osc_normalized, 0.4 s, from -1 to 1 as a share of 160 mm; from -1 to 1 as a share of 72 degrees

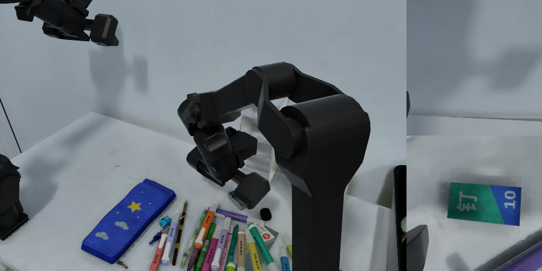R 266 -88 46, 33 -16 -93, -38 -92 2, 66. L 358 311 290, 78 -1 -63, 0 -100 2, 86. Camera -221 -263 536, 74 38 -56, 45 -89 0

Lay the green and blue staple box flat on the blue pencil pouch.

[0.042, -0.017, -0.121, 0.000, 0.000, 0.000, -0.46, -0.001, -0.001, -0.003, 0.000, 0.000, 0.000, -1.00]
